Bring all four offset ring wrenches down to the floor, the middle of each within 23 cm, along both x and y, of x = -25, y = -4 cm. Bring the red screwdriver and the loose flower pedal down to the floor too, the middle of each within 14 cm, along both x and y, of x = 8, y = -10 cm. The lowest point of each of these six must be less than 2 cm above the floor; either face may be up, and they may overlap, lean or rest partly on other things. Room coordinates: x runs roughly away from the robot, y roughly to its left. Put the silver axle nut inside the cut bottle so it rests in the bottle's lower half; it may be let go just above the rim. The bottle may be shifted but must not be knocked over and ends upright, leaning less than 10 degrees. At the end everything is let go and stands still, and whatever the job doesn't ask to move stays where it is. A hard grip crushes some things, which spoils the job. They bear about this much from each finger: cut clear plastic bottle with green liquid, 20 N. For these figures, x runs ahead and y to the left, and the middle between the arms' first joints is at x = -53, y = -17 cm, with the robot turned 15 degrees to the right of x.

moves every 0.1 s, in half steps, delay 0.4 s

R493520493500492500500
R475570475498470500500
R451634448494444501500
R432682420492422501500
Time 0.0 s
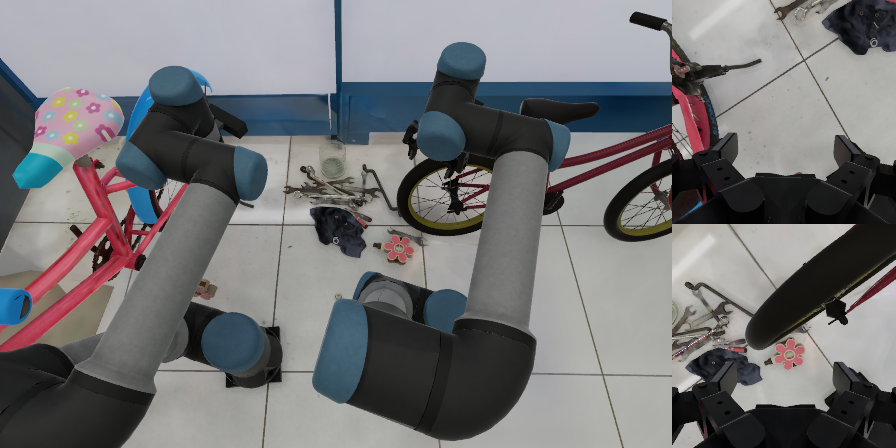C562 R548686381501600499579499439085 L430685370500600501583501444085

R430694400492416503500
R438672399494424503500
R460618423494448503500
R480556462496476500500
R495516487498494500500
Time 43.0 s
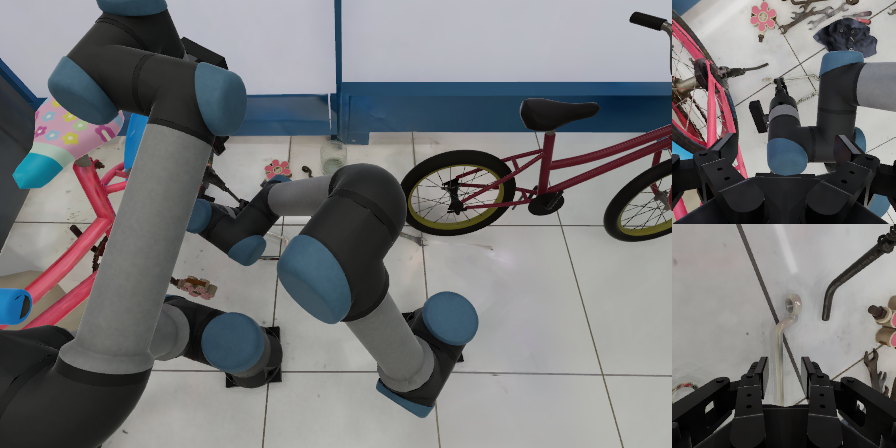C562 R431748378518591537535459584030 L430648370500600501583501444085

R498494500
R498494500
R498494498
R498494498
R498496498
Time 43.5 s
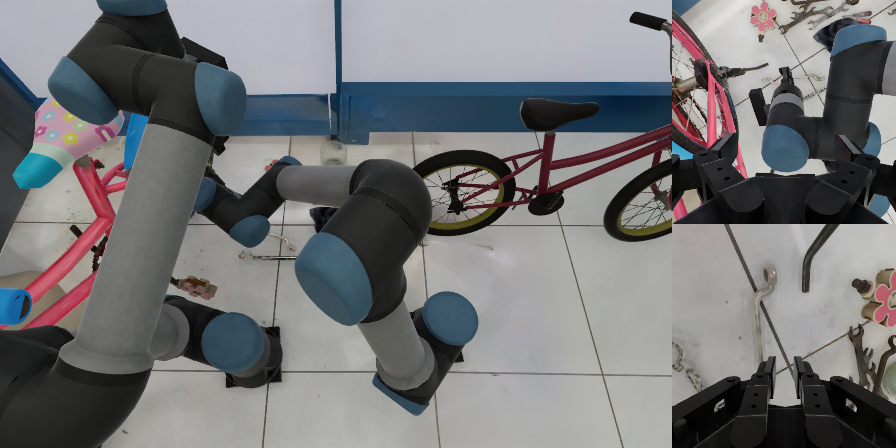C562 R437742380522593529536464586017 L430648370500600501583501444085

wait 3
R510502523494502495500
R538512580483506486500
R578522651468512476500
R623530698457518473500
R651530701450520477500
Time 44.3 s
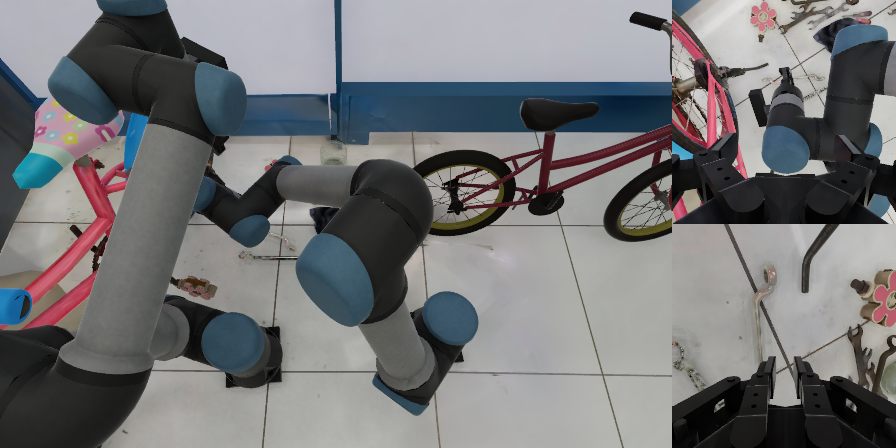C562 R438742380522593529536465586017 L430648370500600501583501444085

R655528670454518483500
R615520611465512490500
R559514551482506496500
R517508514494502499500
R504508502
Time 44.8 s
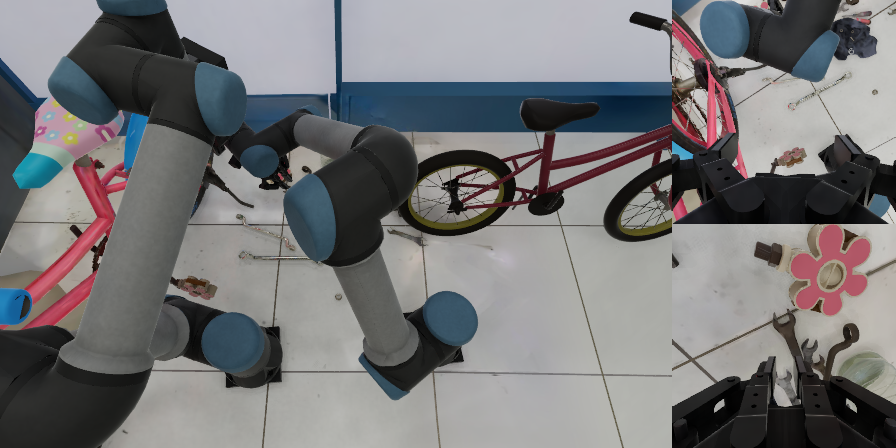C562 R463746418540592496542485589017 L430648370500600501583501444085

R504508502
R504508502
R502508502
R502506500
hold
hold
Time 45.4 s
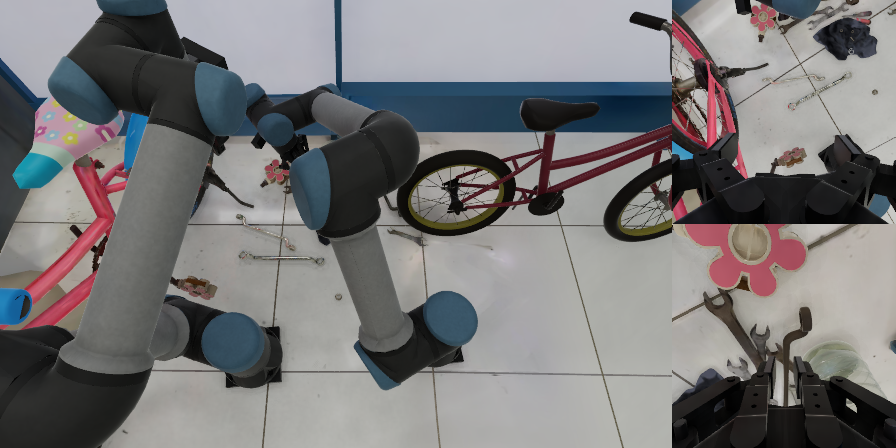C562 R470747424541590488544491589017 L430648370500600501583501444085

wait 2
R506510499
R510522497
R513528495
R513530495
R515528496
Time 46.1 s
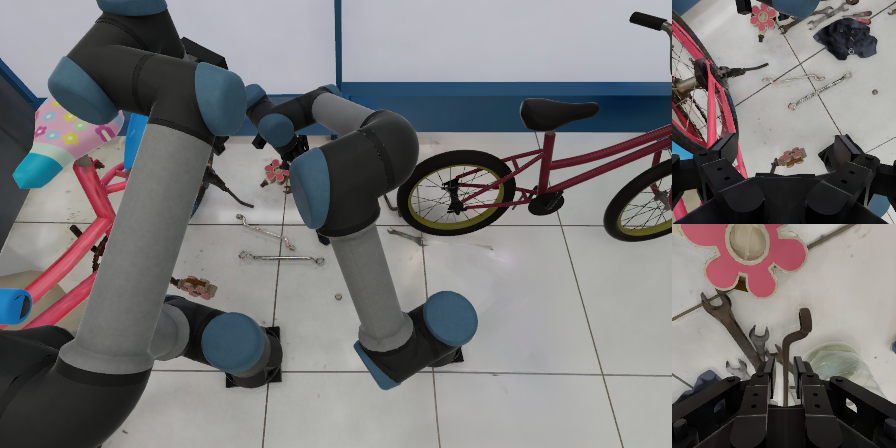C562 R471748424541590488545492589017 L430648370500600501583501444085

R515528496
R513524495
R508518497
R506514499
R506510499
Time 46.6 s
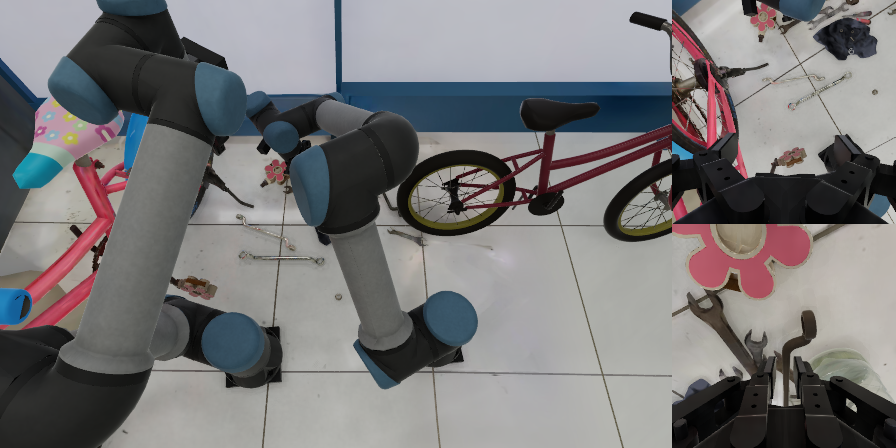C562 R473754423541590488545492589017 L430648370500600501583501444085

R506512497
R504508496
R502504498
hold
hold
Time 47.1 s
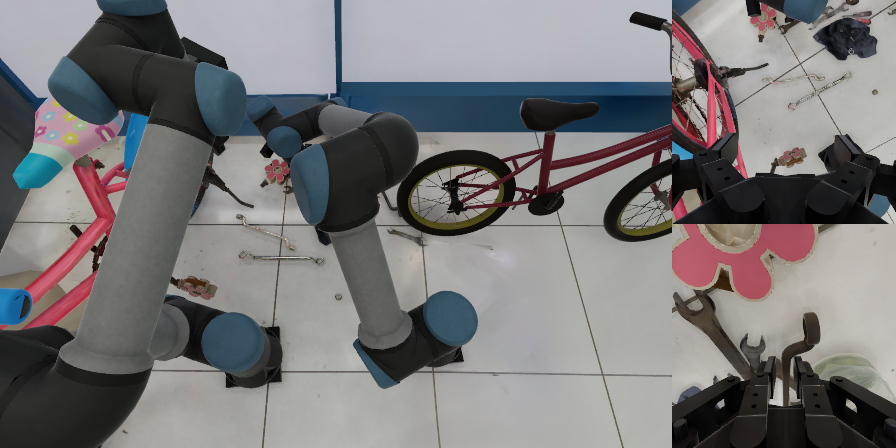C562 R475757423541590488545492589017 L430648370500600501583501444085

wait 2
R500498500500500500483
R500496500500500500483
R500494500500500500485
R500492500500500500493
R500490502500500500493
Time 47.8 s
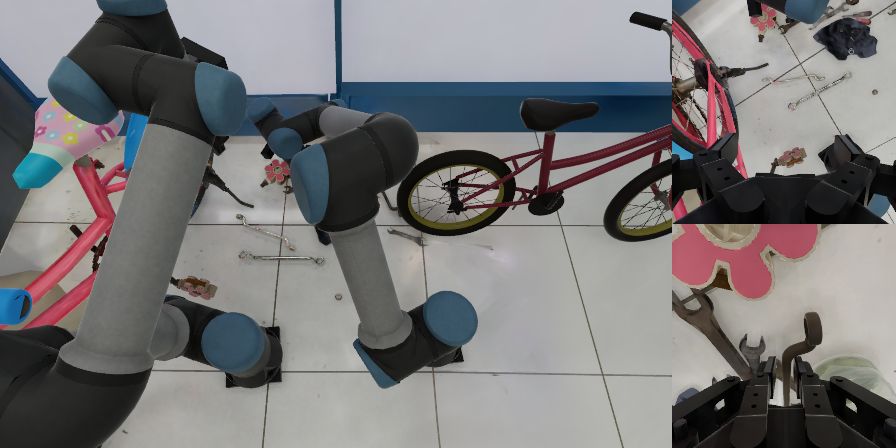C562 R475758423541590488545492589015 L430648370500600501583501444085

R500488502502500500493
R493476505
R487464507
R485450494502504500493
R488442479502508500493
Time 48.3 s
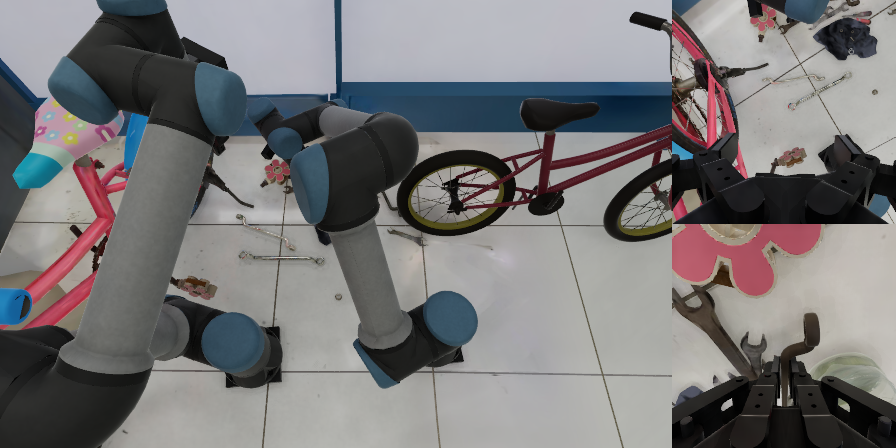C562 R475757422542590487545492589007 L430648370500600501583501444085

R499440458502516502493
R506444446502520502493
R504464460502516502493
R500480484502506500493
R496490500
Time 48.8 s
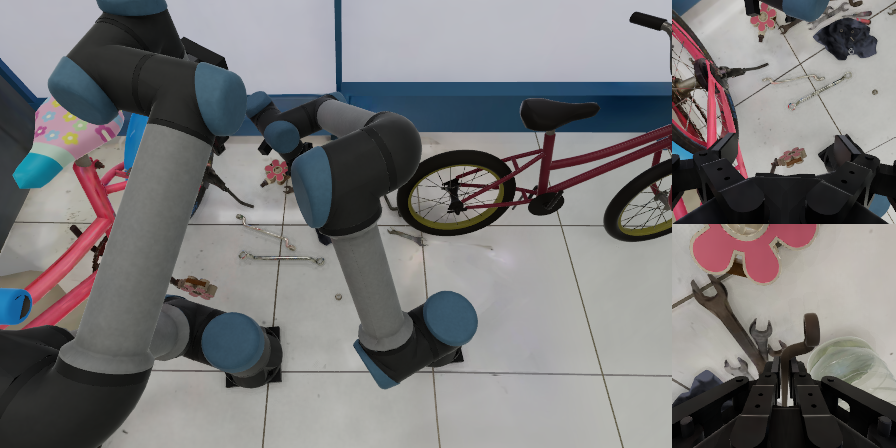C562 R474749419541590485549492587007 L430648370500600501583501444085

R496492500
R496492500
R496492500
R496494500
R498496500
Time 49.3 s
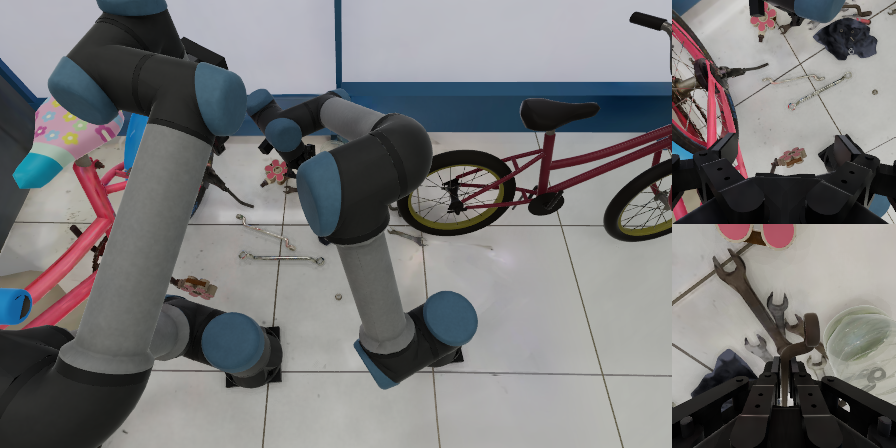C562 R475745414540590483554492584007 L430648370500600501583501444085

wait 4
R477510455500502500493
R434532350500508500493
R410552253500512500493
R438538312500508500493
R468526372500504500493
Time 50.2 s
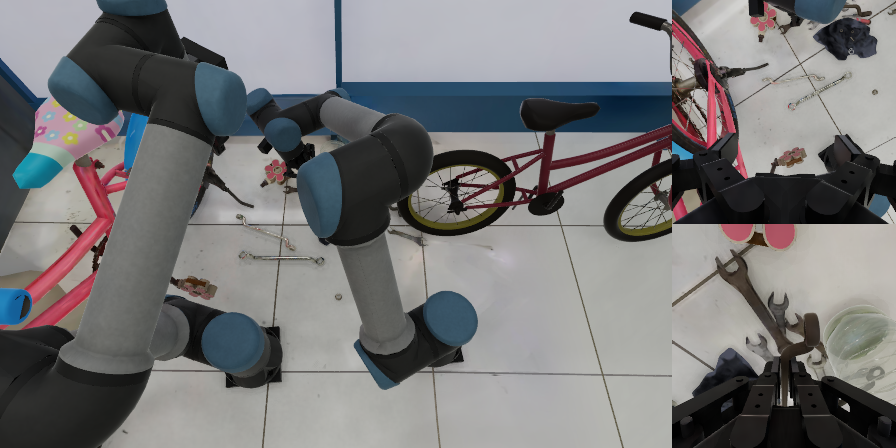C562 R474745413540590483554491584007 L430648370500600501583501444085

R489510453
R494508463
hold
hold
hold
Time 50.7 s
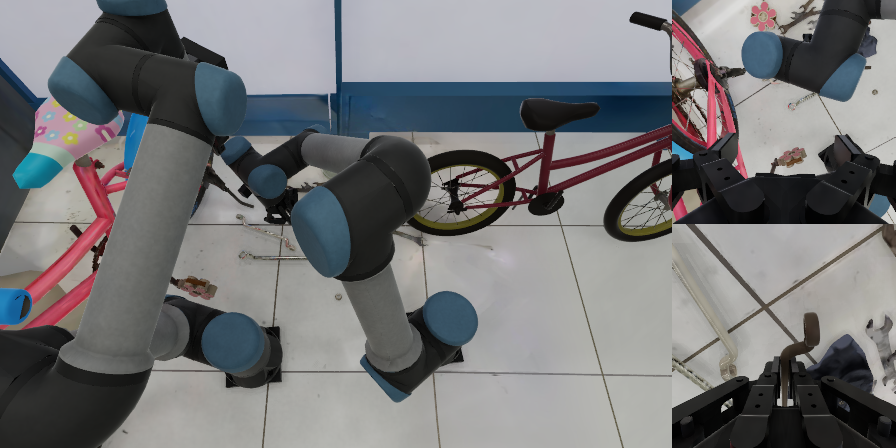C562 R462752376539590481559491581007 L430648370500600501583501444085

R502510500
R502520500
R502526500
R502524500
R502518500500502500523
R502514498500502500523
R502510498498500500523
R504508498498500498511
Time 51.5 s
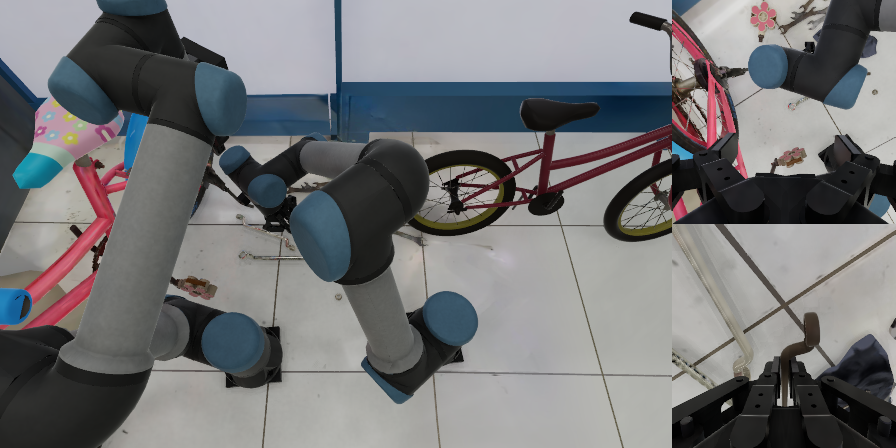C562 R461755376539590482559491580007 L430648370500600501583501444085

R498494502
R492482503
R497464506498504500500
R509454507500508502500
R543444509500518504500
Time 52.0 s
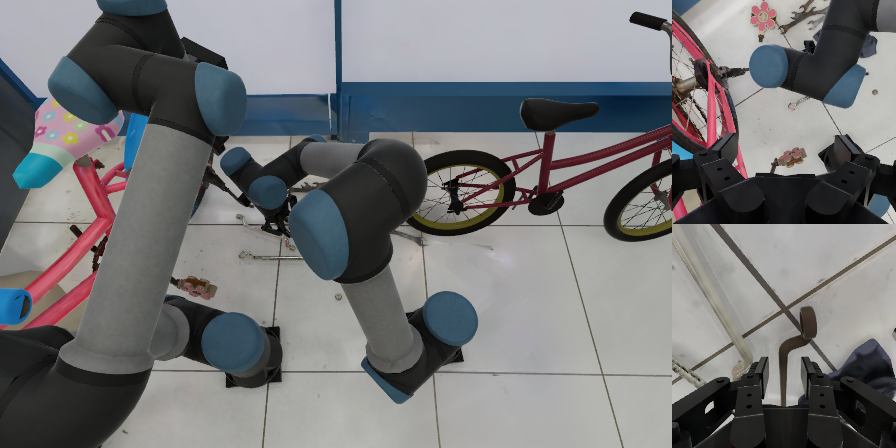C562 R461756376539590482559491580030 L430648370500600501583501444085

R569442509501526506500
R592440508501532506500
R596438508501534506500
R586444507499532506488
R576452506499528506488
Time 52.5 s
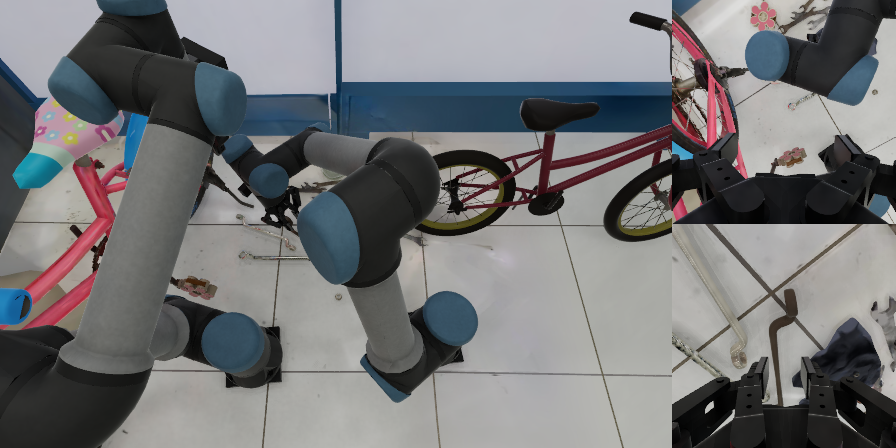C562 R465746378536591479565492576030 L430648370500600501583501444085

R544474503500516504490
R520490500500506500500
hold
hold
hold
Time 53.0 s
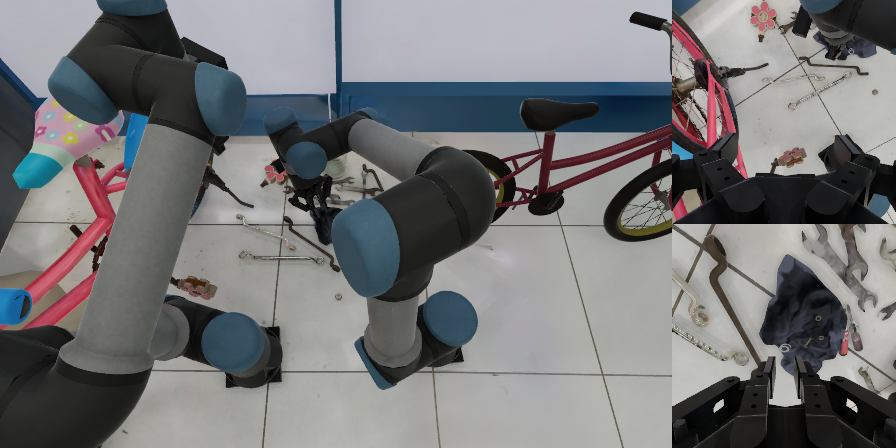C562 R485733380525593472581495558018 L430648370500600501583501444085

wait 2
R514508522500504502500
R546522577500514504500
R599542647499526506500
R650558691499534506500
R686566693501536506500
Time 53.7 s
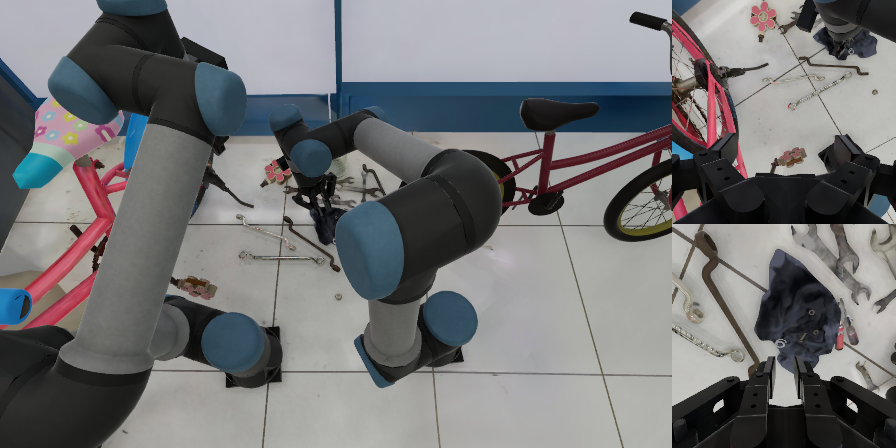C562 R485733380525593472582495558018 L430648370500600501583501444085

R686562659501532506500
R640544604502522504500
R569522548502510502500
R519506514
hold
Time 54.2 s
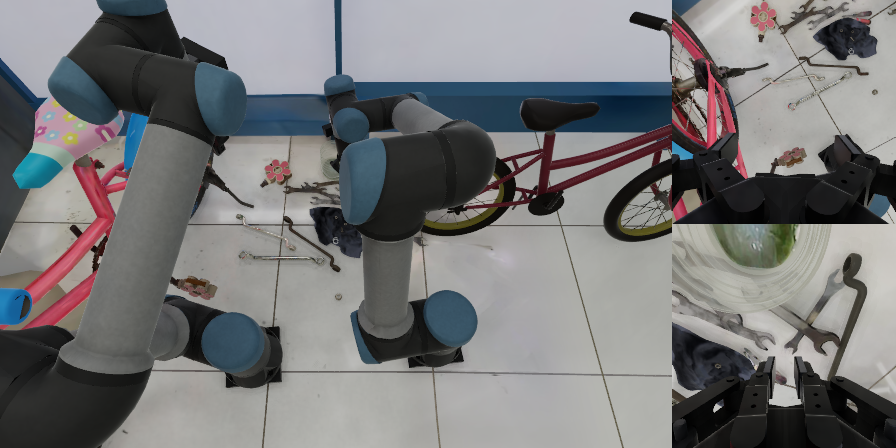C562 R517745417514594468593499537018 L430648370500600501583501444085

hold
hold
R502512496
R503522492
R503530488
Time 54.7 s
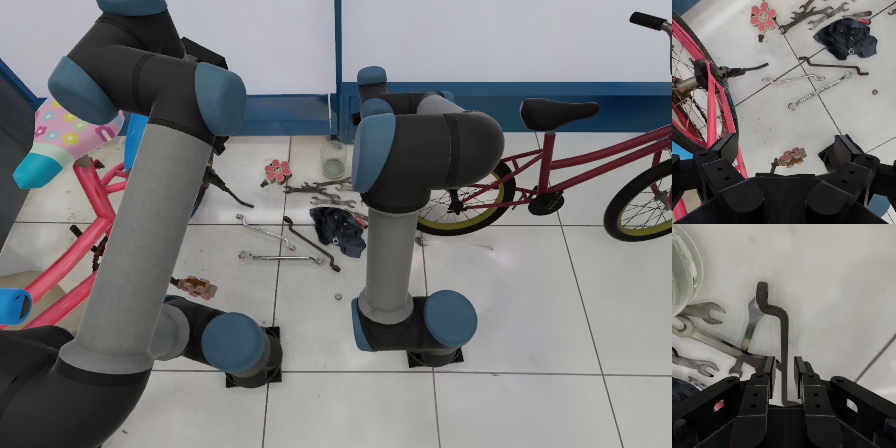C562 R525748423511594468595500532018 L430648370500600501583501444085

R503530490
R505532488
R505530488
R505526488
R503520492
R503516494
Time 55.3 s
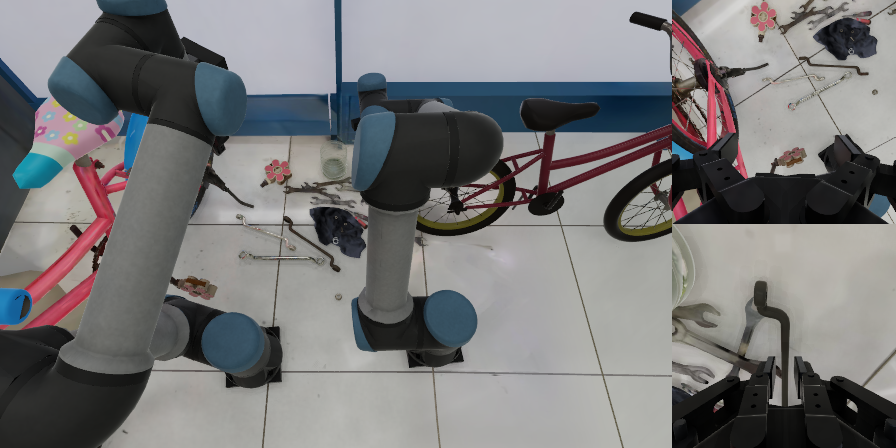C562 R526752421511594468595500532018 L430648370500600501583501444085

R503512494
R503512494
R502510496
R502506498
R502502498
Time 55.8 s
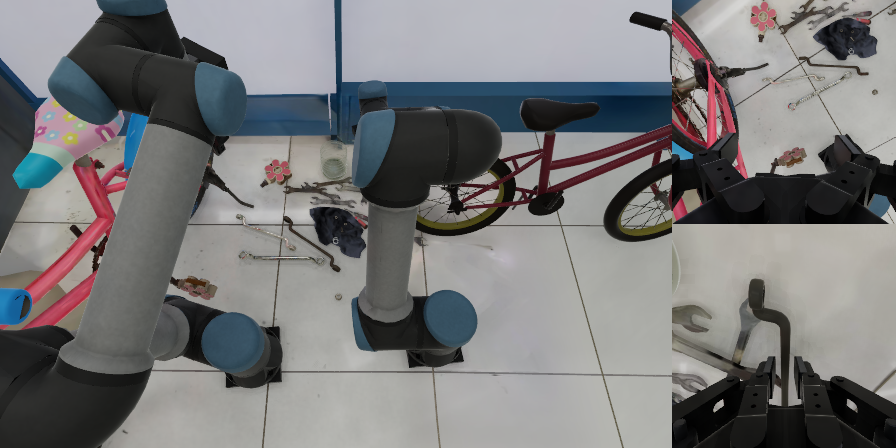C562 R526757419511594468595500532018 L430648370500600501583501444085

hold
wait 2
R500500498498502500482
R500496498498502500482
R500494500500500500484
R500494500500500500492
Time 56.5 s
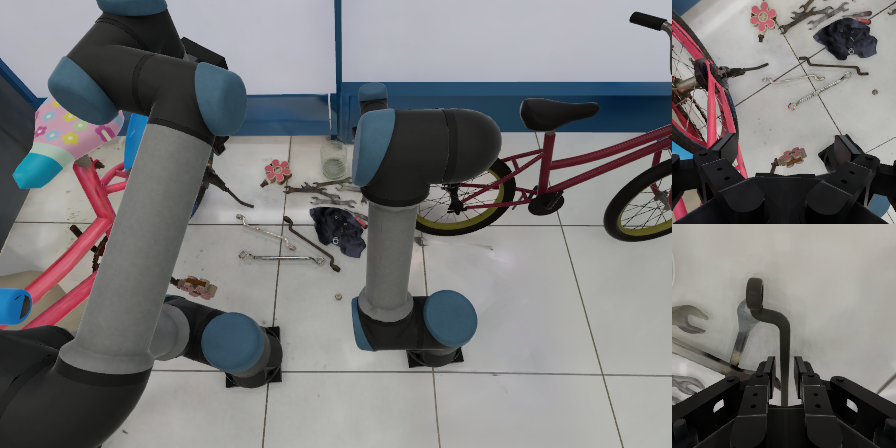C562 R527758419511594468595500532018 L430648370500600501583501444085

R500494502502500500492
R500492502500500500492
R490484495
R479474488
R466464476
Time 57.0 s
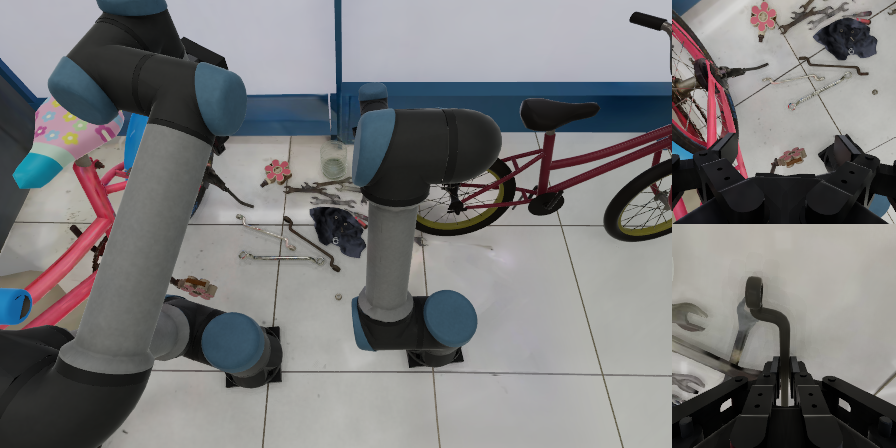C562 R527758419511594467595500532008 L430648370500600501583501444085

R461458470502496500492
R451448450502486500492
R444440438502478500492
R443440433502476500492
R448444438502478500492
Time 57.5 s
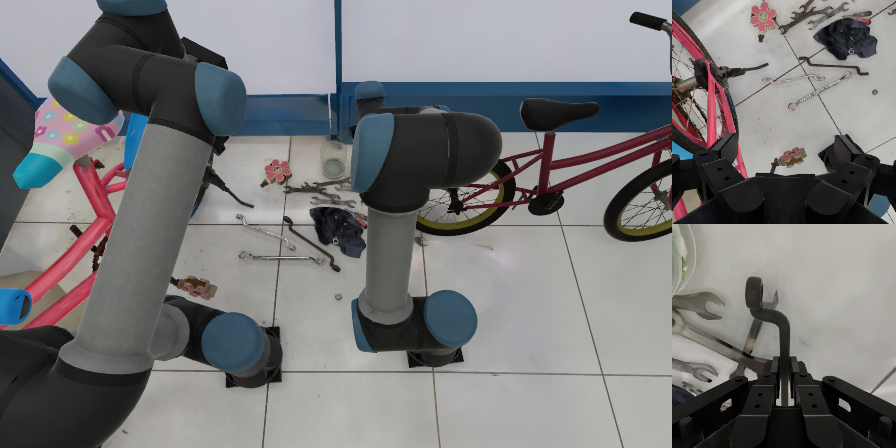C562 R523753415511594467595500532008 L430648370500600501583501444085

R468466462500486500492
R484482484500494500492
R496496500
R496496500
R498496500
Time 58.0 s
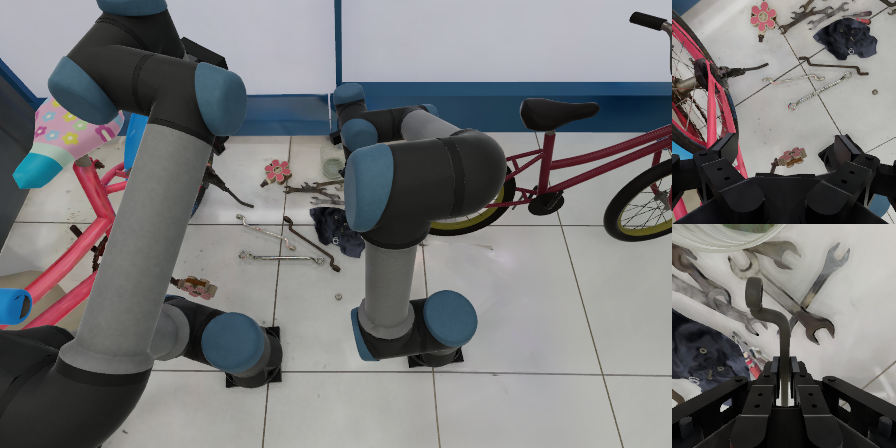C562 R512742402516594469588500547008 L430648370500600501583501444085

R498496500
R498496500
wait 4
R479500486
R432504442502498502492
R373508376
R336510309
R335512261
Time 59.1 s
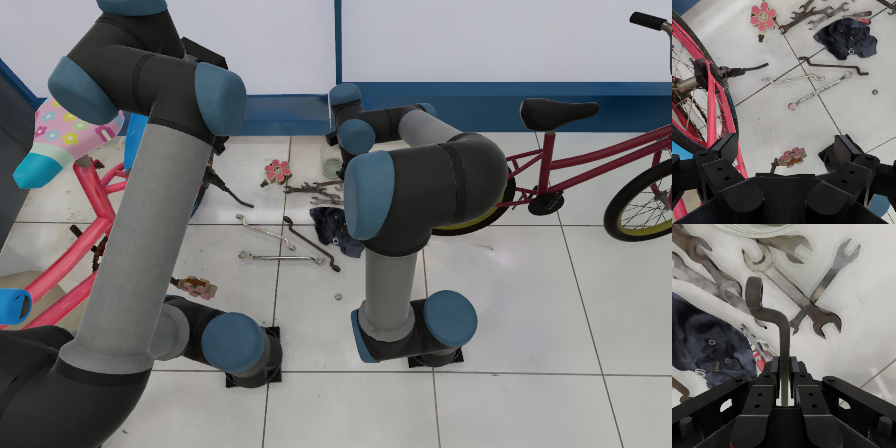C562 R511741402516594469588500547008 L430648370500600501583501444085

R361514240
R401516246
R441514286
R471510356
R491504437
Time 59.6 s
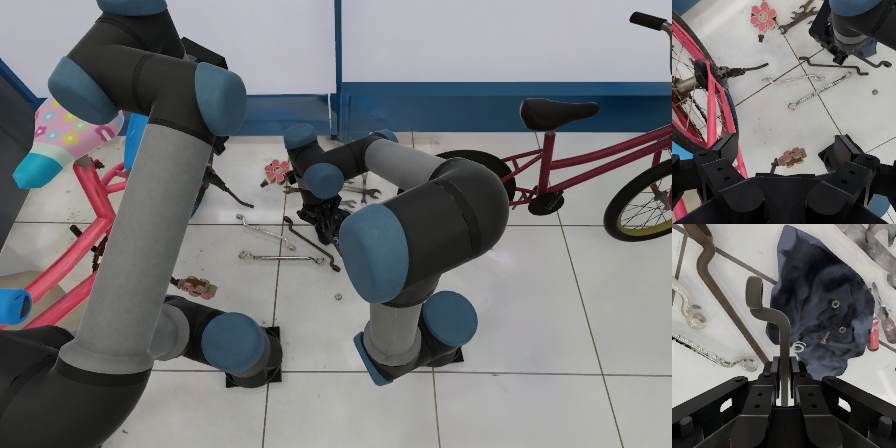C562 R479744360516594470588500548008 L430648370500600501583501444085

R498502484
hold
hold
hold
R500510500
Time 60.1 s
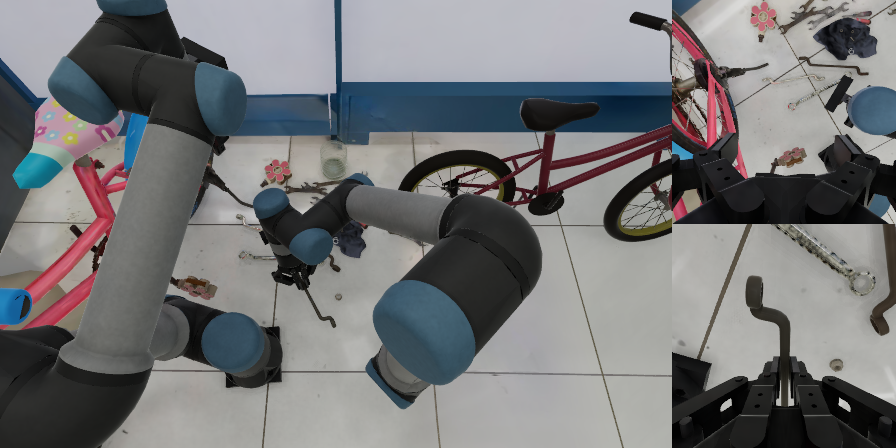C562 R471745330516594470588500548008 L430648370500600501583501444085

R500520500
R502530500
R502530500
R502530500
R500530500
R502532500
R502532500
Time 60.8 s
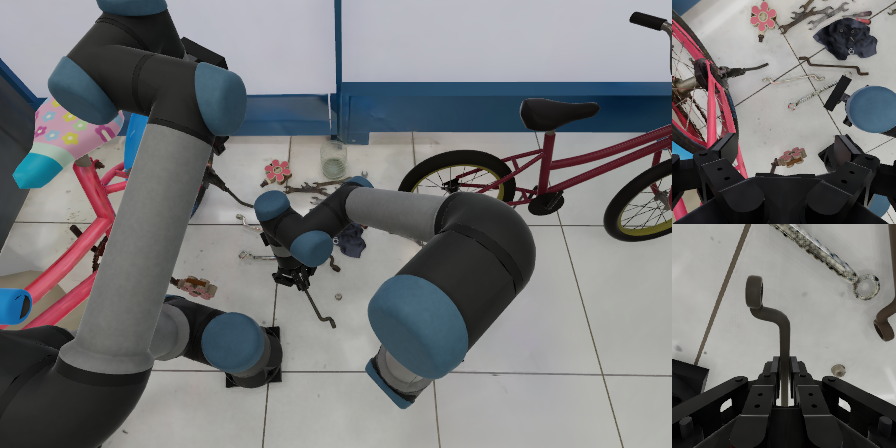C562 R471749330515594471588500548008 L430648370500600501583501444085

R502528498
R502524498
R502516498498500498522
R502510498498500498522
R502506500498500498522
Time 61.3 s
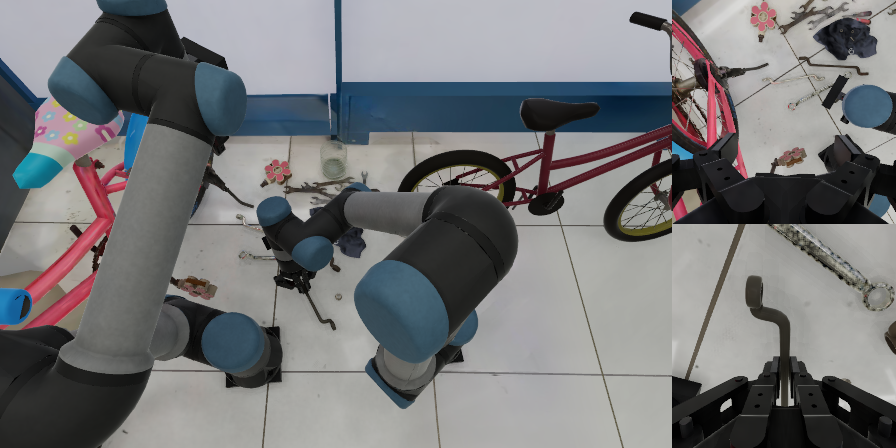C562 R471755330515594471588500548008 L430648370500600501583501444085

R502504500498500500510
R500490504
R495474508
R504456504504504500500
R514448498506508501500
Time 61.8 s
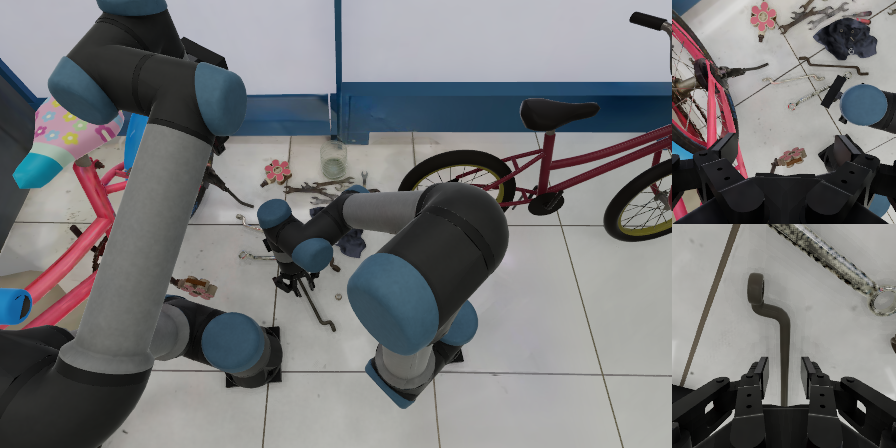C562 R471757330516594470588500548030 L430648370500600501583501444085

R532448481510514503500
R544452468512516503500
R533472475510512503500
R515486490504506500500
hold
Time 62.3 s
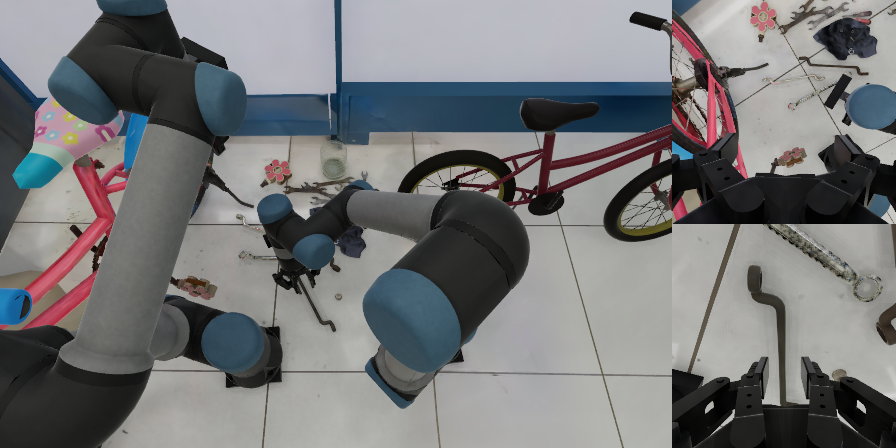C562 R472750330515595471589500545030 L430648370500600501583501444085

hold
hold
hold
R510500505506506501500
R534502506518522504500
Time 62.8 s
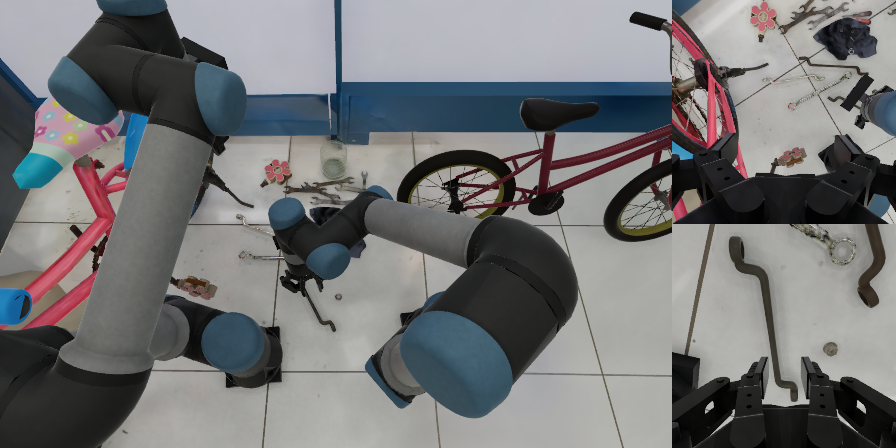C562 R477745326512596475592499540030 L430648370500600501583501444085

R562506507531542507500
R580512507539556510500
R576516506539556510500
R554514502527540509500
R524506501514520503500
R506502499
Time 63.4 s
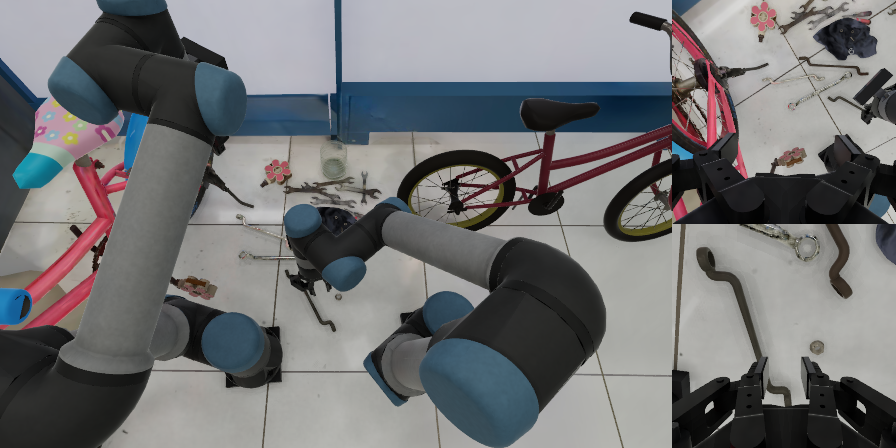C562 R484746327506599485597498524030 L430648370500600501583501444085

hold
hold
hold
hold
R502512500
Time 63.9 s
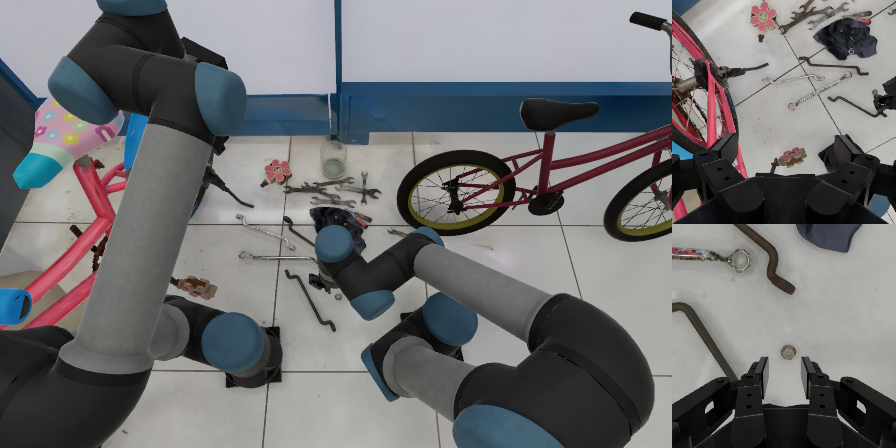C562 R493748328500600500600500501030 L430648370500600501583501444085

R506524501
R506532499
R506532499
R504532498
R502522500
R502520500
R502518500
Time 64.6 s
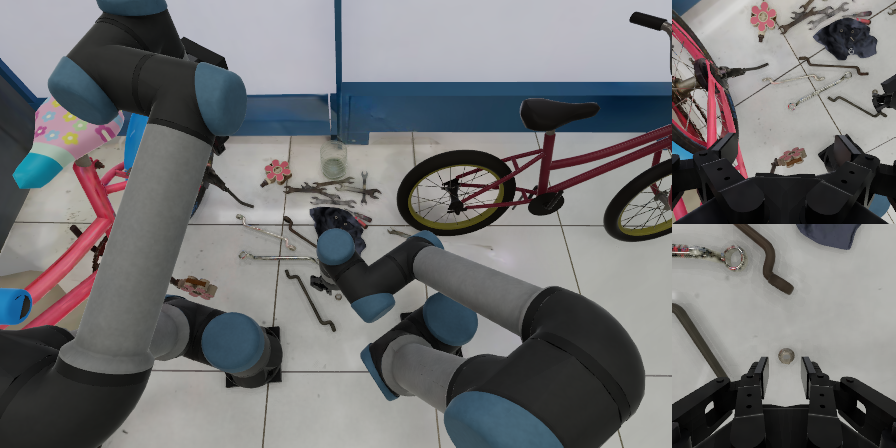C562 R493752328500600500600500501030 L430648370500600501583501444085

R502520498
R500516498
R500514500
R502512500
R502508498
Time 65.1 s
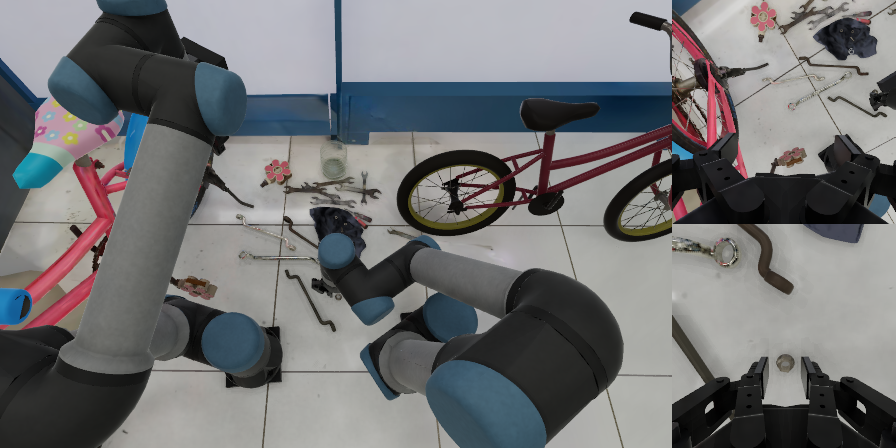C562 R494757328500600500600500501030 L430648370500600501583501444085

R502504498
hold
hold
hold
hold
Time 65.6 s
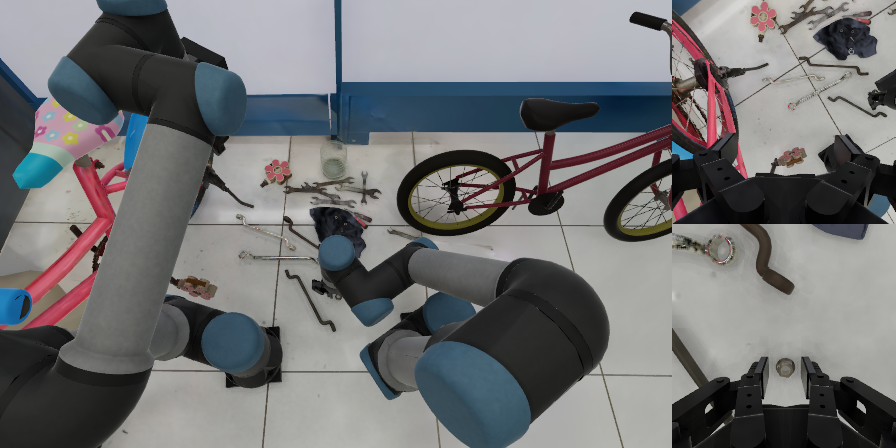C562 R494759328500600500600500501030 L430648370500600501583501444085

R500498500500500500470
R500496500500500500470
R500494500500500500473
R500494500500500500485
R498494502500500500485
R498492502500500502485
R498478504
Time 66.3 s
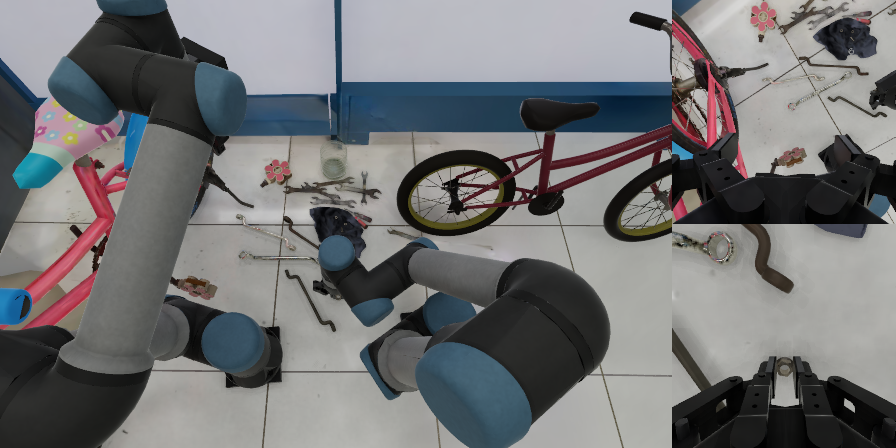C562 R494759327500600500600500501015 L430648370500600501583501444085

R500464504
R504444515
R511434525
R516426538
R519426544
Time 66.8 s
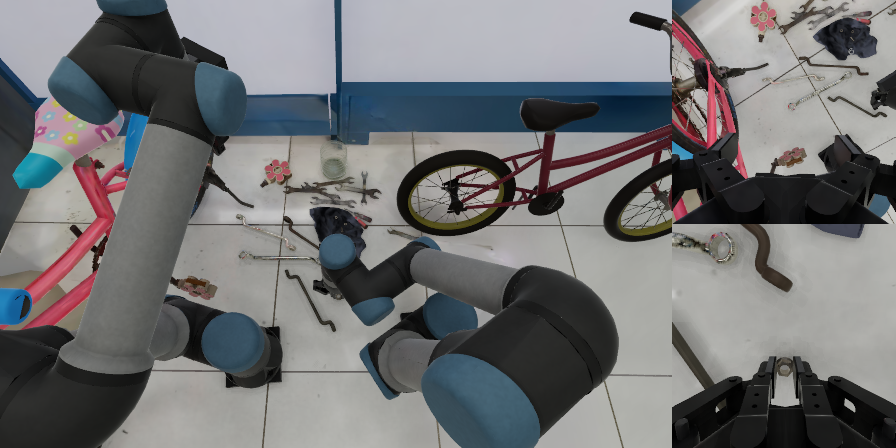C562 R494756327500600499600500501015 L430648370500600501583501444085

R513452532
R504476515
hold
hold
hold
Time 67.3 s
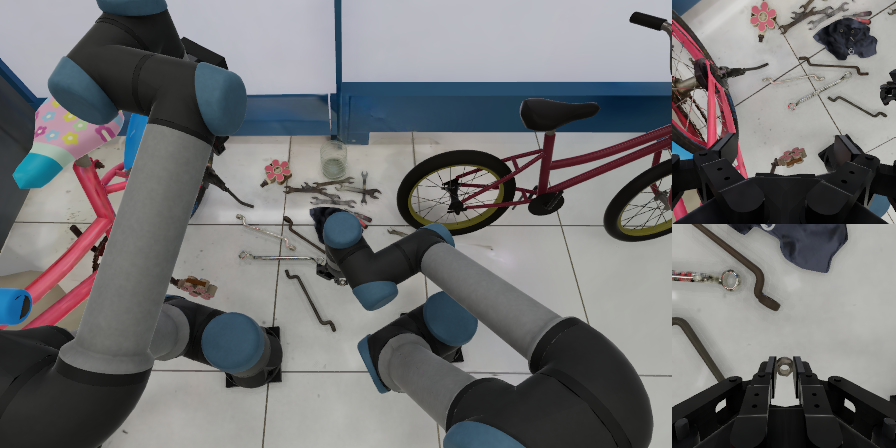C562 R498741334500600499600500501015 L430648370500600501583501444085

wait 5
R497494514502498500490
R484478553504494500490
R468456609506488503490
R458440668508482503490
R457436715510478505490
R463442749512474503490
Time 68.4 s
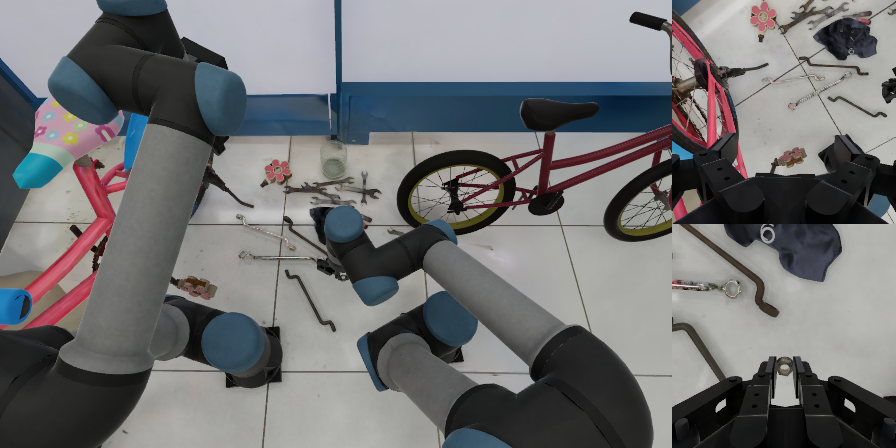C562 R497740336499600500600501502015 L430648370500600501583501444085

R475456769512474503490
R491474773514474502490
R506492758512476501490
R518506725512478499490
R523514676508484499490
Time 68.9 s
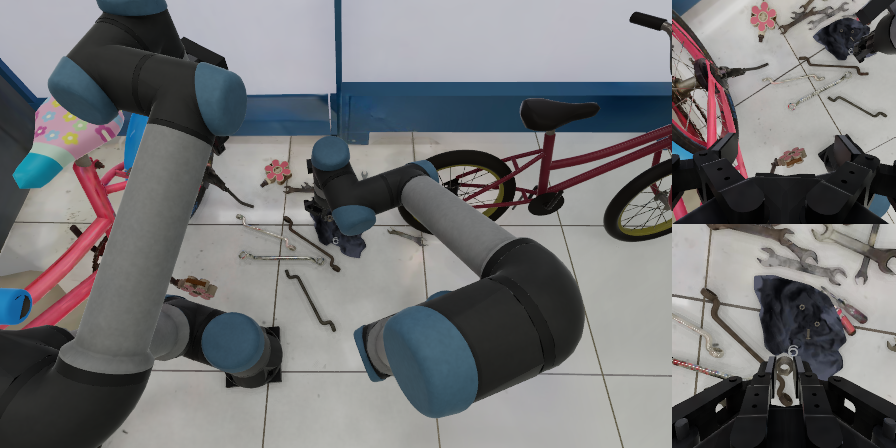C562 R487726385496600508598503520015 L430648370500600501583501444085

R520514611506490499490
R513510550
R507506513
R504504502
R504504502
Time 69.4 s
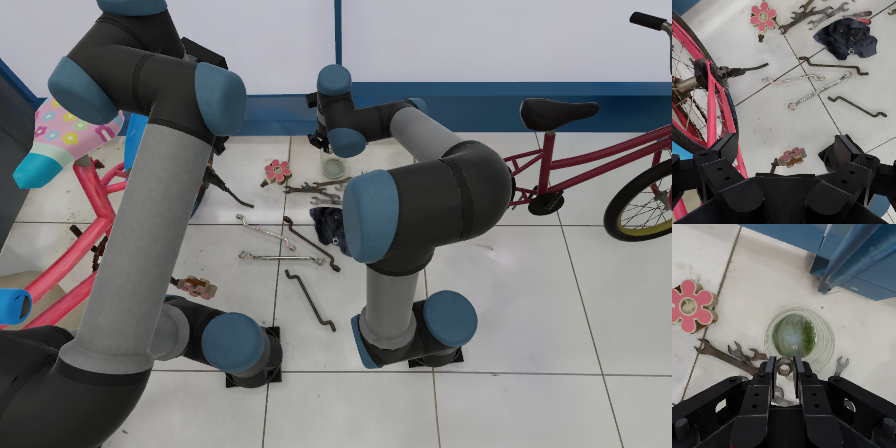C562 R490726431494599516594501535015 L430648370500600501583501444085

R504504502
R504504500
hold
hold
hold
hold
